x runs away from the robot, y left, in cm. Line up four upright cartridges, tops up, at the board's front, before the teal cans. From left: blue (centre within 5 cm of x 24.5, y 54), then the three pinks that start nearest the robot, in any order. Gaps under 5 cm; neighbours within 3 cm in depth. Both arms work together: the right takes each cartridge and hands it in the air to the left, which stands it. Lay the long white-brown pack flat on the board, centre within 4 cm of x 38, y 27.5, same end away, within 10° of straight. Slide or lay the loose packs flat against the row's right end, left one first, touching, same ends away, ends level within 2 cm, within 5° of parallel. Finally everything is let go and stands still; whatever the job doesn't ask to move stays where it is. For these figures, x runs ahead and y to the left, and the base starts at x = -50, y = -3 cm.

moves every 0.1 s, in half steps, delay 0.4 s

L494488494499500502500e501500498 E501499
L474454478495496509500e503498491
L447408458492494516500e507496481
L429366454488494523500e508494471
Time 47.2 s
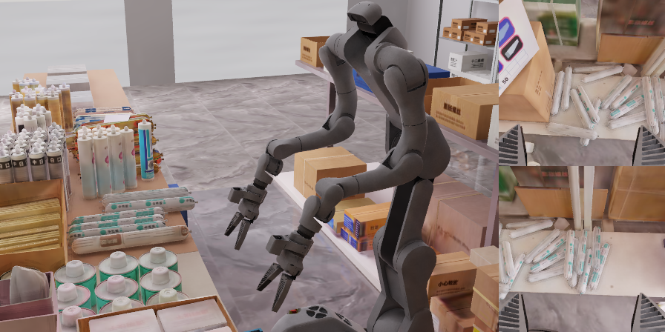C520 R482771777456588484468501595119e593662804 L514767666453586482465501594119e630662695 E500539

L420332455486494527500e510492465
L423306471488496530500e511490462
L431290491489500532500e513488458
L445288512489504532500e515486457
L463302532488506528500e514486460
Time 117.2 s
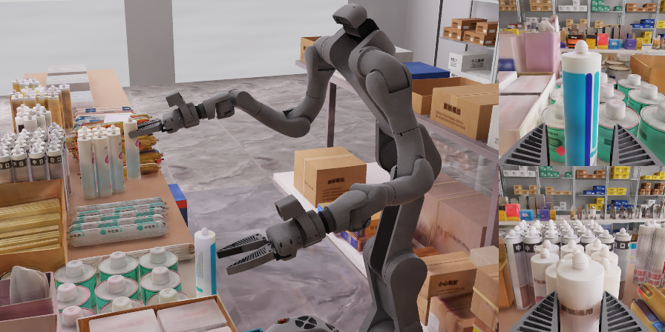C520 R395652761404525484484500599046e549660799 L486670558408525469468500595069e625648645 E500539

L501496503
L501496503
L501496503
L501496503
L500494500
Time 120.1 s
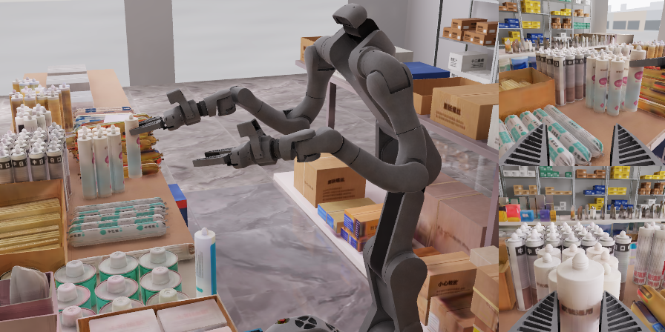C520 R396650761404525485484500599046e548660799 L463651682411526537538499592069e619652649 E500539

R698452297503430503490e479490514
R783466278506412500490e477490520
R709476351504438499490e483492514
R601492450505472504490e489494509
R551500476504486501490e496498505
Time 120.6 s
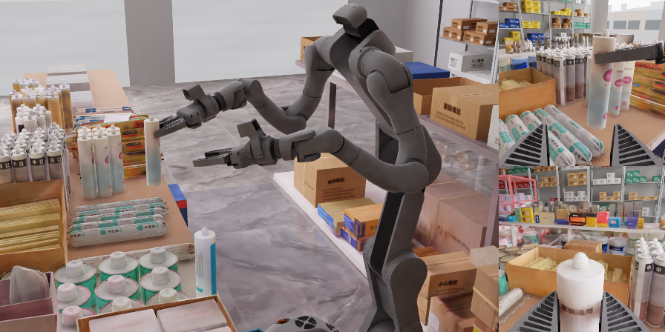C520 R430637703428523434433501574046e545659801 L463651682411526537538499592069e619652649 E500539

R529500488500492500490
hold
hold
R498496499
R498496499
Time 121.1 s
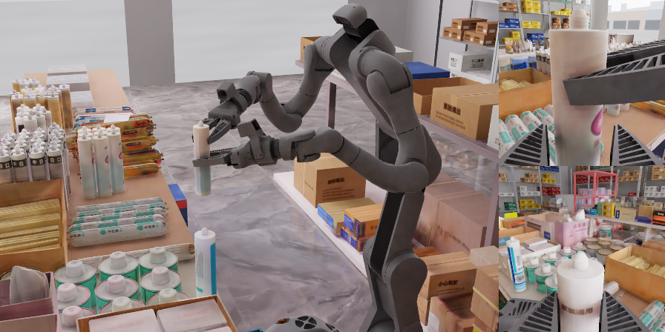C520 R464634680455525414411500546046e543658804 L463651682411526537538499592069e619652649 E500539

hold
hold
hold
hold
L500500500500500500464
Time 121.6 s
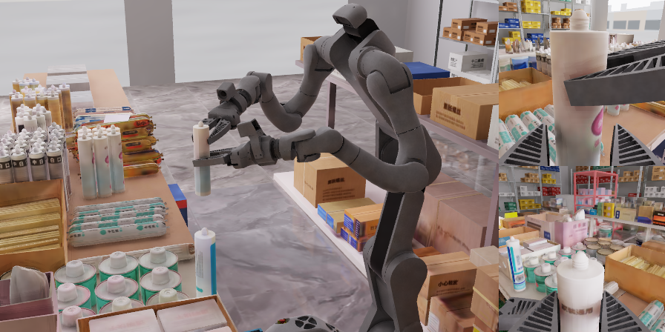C520 R464634680455525414411500546046e543658804 L463651682411526537538499592069e619652649 E500539

L500500500500500500464
L500500500500500500482
L501498503500500500487
L501498503500500500487
L501498503500500500487
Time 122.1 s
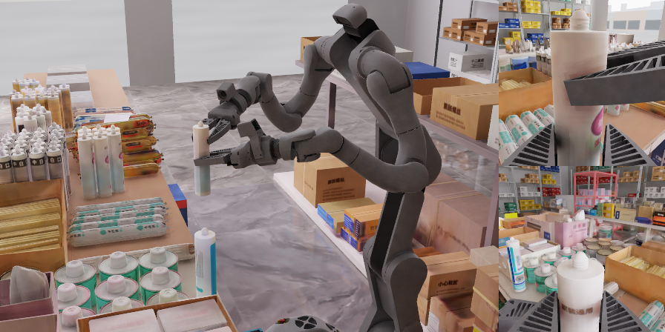C520 R464634680455525414411500546046e543658804 L463651682411526537538499593047e619652649 E500539

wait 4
R500498500500500500521
R500498500500500500521
R500500500500500500516
hold
hold
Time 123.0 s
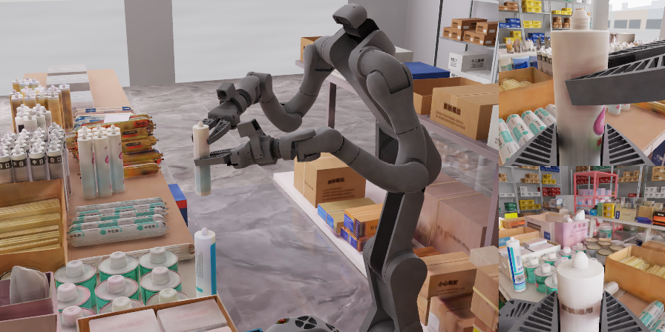C520 R464634680455525414411500546050e543658804 L463652682411526537538499593047e619652649 E500539

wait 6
L493500481499496502490e502500501
L476506434499484502490e501502503
L457520367499466502490e498504506
L450530311501450503490e497506510
L461538268501440503490e496508511
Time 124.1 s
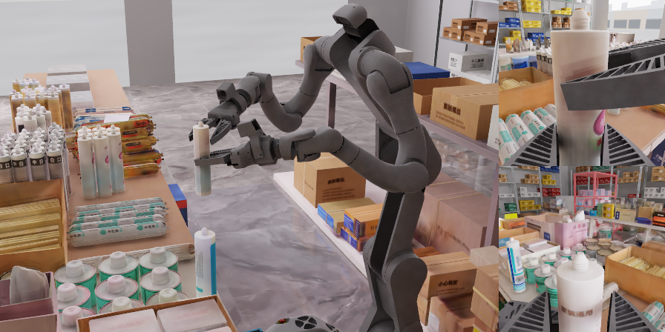C520 R464634680455524414411500546065e543658804 L462651682410525536538500593047e619652649 E500539

L484548242502434501490e494508513
L514556232502430501490e493508515
L542562243503430499490e493508515
L565566269503436497490e494508513
L574560309503446497490e494506513
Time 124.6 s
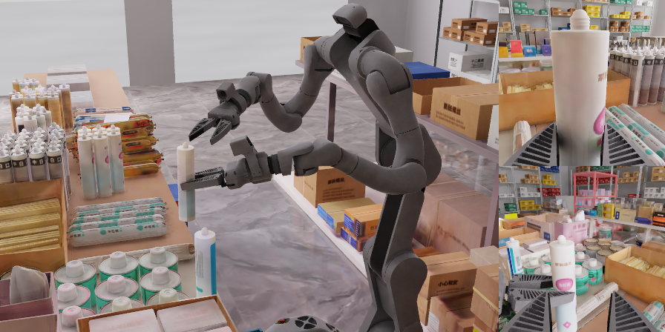C520 R464634680455524414411500546065e543658804 L453659631403524494493500600047e619654651 E500539

L568550360501458498490e495506509
L546532418501474498490e498504506
L521514467501490498490e499502502
L505502491
L501504498
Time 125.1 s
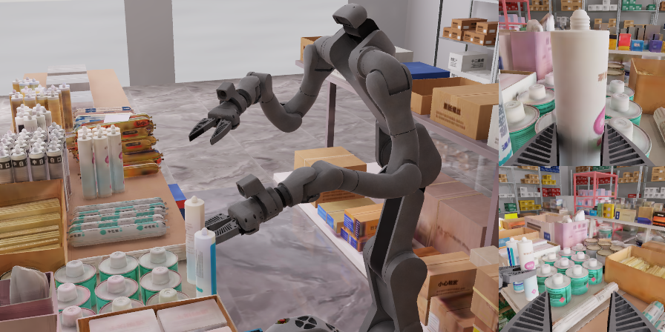C520 R464634680455524414411500546065e543658804 L468673577420525446444499583047e617655654 E500539

L501504498
L503504499
L503504499
L503504499
hold
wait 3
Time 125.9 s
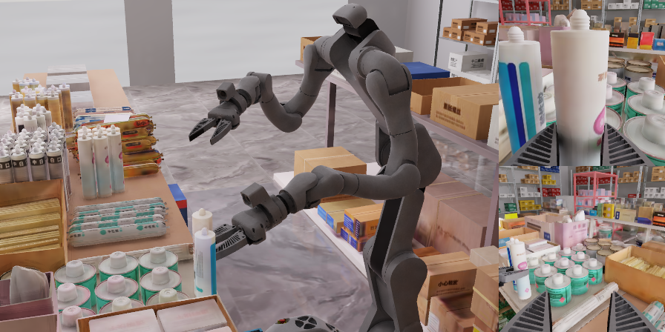C520 R464634680455524414411500546065e543658804 L471675573422526443441499580047e617656654 E500539

R484498505500506500500e497500495
R436500524498520499500e501502490
R378506550496536501500e505504483
R328512583493552502500e509506478
R304520619493566502500e513508473
R308538654494572498500e516508469
R330552678494574498500e518508468
